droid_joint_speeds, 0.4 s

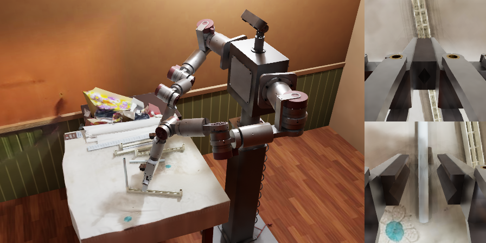R joints 166 -111 -107 -29 -2 89 60, 478 -49 39, 35 -6 -93, -30 -95 -5, 29. L joints 1 80 24 -47 -104 53 -15, 572 164 38, 22 -16 -96, -60 -80 0, 0. Camera 868 1472 1321, -28 -77 -56, -94 34 0

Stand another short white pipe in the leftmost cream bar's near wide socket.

[0.00, 0.00, 0.00, 0.00, 0.00, 0.00, 0.00, 0.64, 0.00, -0.01, 0.00, -0.03, 0.02, -0.01, -0.02, 1.00]
